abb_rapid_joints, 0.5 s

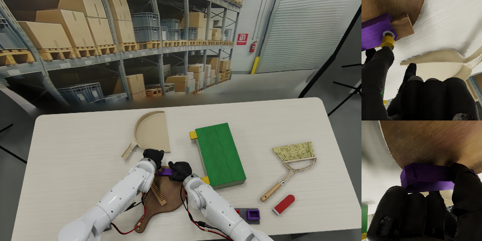R joints -65 -87 42 -58 -51 9 -2, 524 82 26, 12 78 -61, -99 15 0, 33, tips 10 -115 205, 13 -159 199, -3 -123 128, 10 -123 116, 29 -121 107. L joints 38 -52 -10 -77 29 18 -16, 562 143 75, -1 -32 -95, 100 8 -4, 37, tips -9 122 222, -7 165 205, -14 122 126, 0 125 114, 14 123 106. Camera 61 51 1369, 49 -2 -87, -7 -100 -1
T_ROB_R: MoveAbsJ [-64.9,-87.0,42.3,-57.6,-50.8,9.3,-2.0], vmax, fine, tool0;
T_ROB_R: g_MoveTo 32.8;
T_ROB_R: Set_thumb [10.2,-114.6,204.7];
T_ROB_R: Set_index [13.3,-159.4,198.5];
T_ROB_R: Set_middle [-3.3,-123.0,127.8];
T_ROB_R: Set_ring [9.8,-123.1,116.3];
T_ROB_R: Set_little [29.3,-120.9,107.2];
T_ROB_L: MoveAbsJ [37.7,-51.5,-9.8,-77.0,29.3,17.5,-16.3], vmax, fine, tool0;
T_ROB_L: g_MoveTo 37.2;
T_ROB_L: Set_thumb [-8.6,121.7,222.1];
T_ROB_L: Set_index [-6.8,164.7,205.1];
T_ROB_L: Set_middle [-13.9,122.4,125.7];
T_ROB_L: Set_ring [-0.3,125.0,114.2];
T_ROB_L: Set_little [14.2,123.2,105.6];

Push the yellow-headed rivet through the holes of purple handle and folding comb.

T_ROB_R: g_MoveTo 30.8;
T_ROB_R: Set_thumb [10.2,-114.5,204.8];
T_ROB_R: Set_index [13.3,-159.5,198.6];
T_ROB_L: MoveAbsJ [38.7,-52.4,-9.4,-75.2,29.6,17.1,-14.6], vmax, fine, tool0;
T_ROB_L: g_MoveTo 39.9;
T_ROB_L: Set_thumb [-8.3,122.0,222.0];
T_ROB_L: Set_index [-6.6,164.4,205.0];
